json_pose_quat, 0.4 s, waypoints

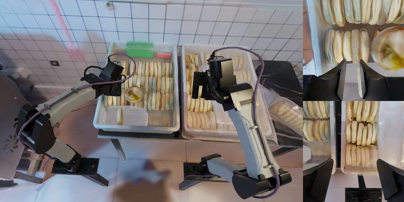R 261 -257 298, 70 0 -72, 0 -100 1, 83. L 337 146 156, 62 -1 -79, -3 -100 -1, 26. Camera -159 -44 922, 51 1 -86, 4 -100 2
{"right": {"position": [0.261, -0.257, 0.298], "rotation": [0.002, 0.927, 0.003, 0.376], "gripper": 0.083}, "left": {"position": [0.337, 0.146, 0.156], "rotation": [0.002, -0.945, 0.016, -0.328], "gripper": 0.026}}

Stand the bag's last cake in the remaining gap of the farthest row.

{"right": {"rotation": [0.001, 0.927, 0.003, 0.375], "gripper": 0.084}, "left": {"position": [0.242, 0.125, 0.152], "rotation": [0.005, -0.952, -0.003, -0.307], "gripper": 0.032}}
